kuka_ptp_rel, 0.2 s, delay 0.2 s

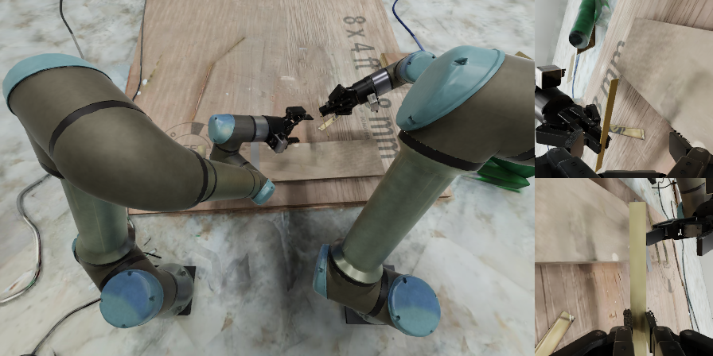R joints 68 -54 89 -80 -44 -40, 593 -189 98, -19 85 -49, 13 52 85, 15. L joints 47 -58 123 -214 -112 -91, 501 -113 121, 33 -81 -49, -40 35 -85, 87. Camera 73 0 775, 36 1 -93, 2 -100 -1

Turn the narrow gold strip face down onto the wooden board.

R: PTP_REL {A1 -0.95, A2 0.61, A3 0.80, A4 4.74, A5 3.40, A6 -2.33}
R: GRIP(0.0)
L: PTP_REL {A1 -0.81, A2 1.40, A3 -0.30, A4 -3.78, A5 1.83, A6 -3.30}
